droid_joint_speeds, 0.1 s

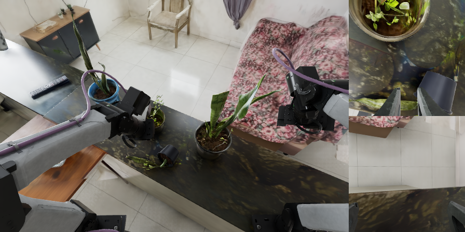R joints 0 81 67 -61 32 17, 288 -398 201, 23 -53 -82, -42 -81 41, 89. L joints -30 84 57 -38 2 -28, 291 137 133, 35 -23 -91, -8 -97 22, 16. Camera -42 41 692, 59 0 -80, -1 -100 0

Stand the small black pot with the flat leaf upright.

[0.00, 0.00, 0.00, 0.00, 0.00, 0.00, 0.00, -0.23, -0.39, -0.51, 0.49, -0.01, -0.32, 0.71]
